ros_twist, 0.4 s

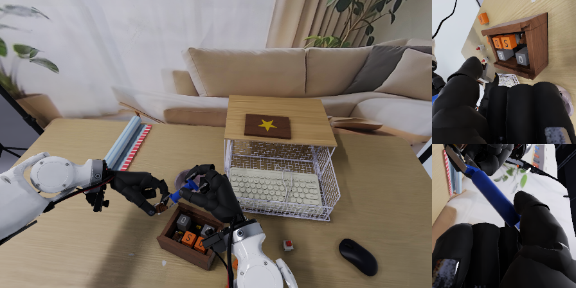R 398 50 285, 20 92 34, -98 17 11, 10, tips 11 -132 203, 14 -146 191, -20 -127 106, -7 -125 94, 13 -116 90. L 397 130 177, -65 -70 -30, 74 -48 -47, 18, tips -12 138 205, 4 160 197, -19 130 106, -5 129 94, 12 123 88. Camera 93 -24 719, 70 1 -72, 1 -100 -1

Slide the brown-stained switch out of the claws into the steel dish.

right_twist: {linear: {x: 0.015, y: -0.051, z: -0.018}, angular: {x: -0.10, y: 0.18, z: -0.11}}
right_gripper: {position: 0.000}
right_thumb: {thumb_x: 0.000, thumb_y: 0.000, thumb_z: 0.000}
right_index: {index_x: 0.000, index_y: 0.000, index_z: 0.000}
right_middle: {middle_x: 0.000, middle_y: 0.000, middle_z: 0.000}
right_ring: {ring_x: 0.000, ring_y: 0.000, ring_z: 0.000}
right_little: {little_x: 0.000, little_y: 0.000, little_z: 0.000}
left_twist: {linear: {x: 0.051, y: 0.023, z: -0.045}, angular: {x: 0.47, y: -0.28, z: 0.21}}
left_gripper: {position: 0.000}
left_thumb: {thumb_x: 0.000, thumb_y: 0.000, thumb_z: 0.000}
left_index: {index_x: 0.000, index_y: 0.000, index_z: 0.000}
left_middle: {middle_x: 0.000, middle_y: 0.000, middle_z: 0.000}
left_ring: {ring_x: 0.000, ring_y: 0.000, ring_z: 0.000}
left_little: {little_x: 0.000, little_y: 0.000, little_z: 0.000}
